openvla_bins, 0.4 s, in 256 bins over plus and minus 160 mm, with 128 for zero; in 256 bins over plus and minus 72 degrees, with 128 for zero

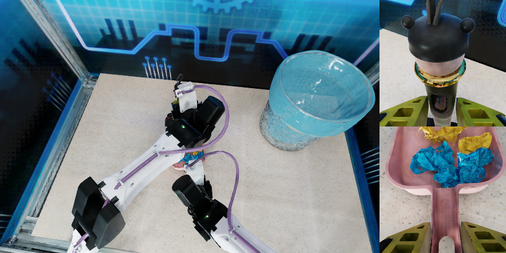R 7 183 714, -14 -23 96, 99 -13 11, 24. L -26 -81 692, -30 -56 77, 94 -31 14, 23. Camera 763, -1 -45 -89

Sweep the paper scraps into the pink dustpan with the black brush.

128 128 128 128 128 128 0 135 143 112 127 129 129 0
